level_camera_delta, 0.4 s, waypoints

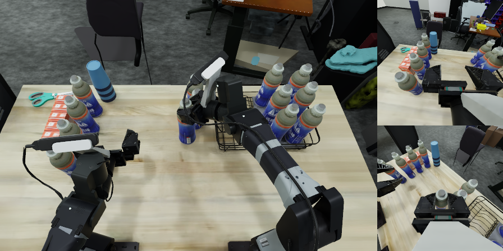R -5 599 427, -68 52 52, 62 3 78, 38. L -229 603 323, -8 30 95, 99 -4 10, 91. Camera 848, 1 86 50, 100 -1 0

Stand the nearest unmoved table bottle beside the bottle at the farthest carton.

R452467498508461506462 L577549524498541503501
